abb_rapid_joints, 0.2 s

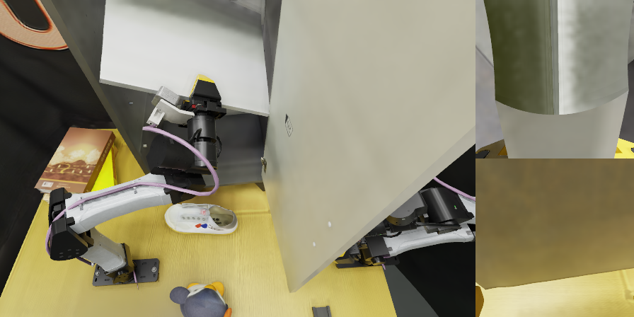R joints 92 28 50 -50 4 2, 5 -179 285, 4 88 -47, 100 -4 1, 93. L joints -71 89 83 53 -63 -15, 261 86 536, 94 1 33, -28 -52 81, 16. Camera -194 27 927, 55 -2 -84, -6 -100 -2
T_ROB_R: MoveAbsJ [92.1,27.9,49.7,-50.2,4.2,1.6], vmax, fine, tool0;
T_ROB_R: g_MoveTo 93.4;
T_ROB_L: MoveAbsJ [-70.6,88.7,83.1,53.2,-63.1,-14.8], vmax, fine, tool0;
T_ROB_L: g_MoveTo 15.8;

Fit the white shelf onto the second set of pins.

T_ROB_R: g_MoveTo 94.3;
T_ROB_L: MoveAbsJ [-69.8,89.3,83.9,53.2,-61.1,-14.6], vmax, fine, tool0;
T_ROB_L: g_MoveTo 0.0;
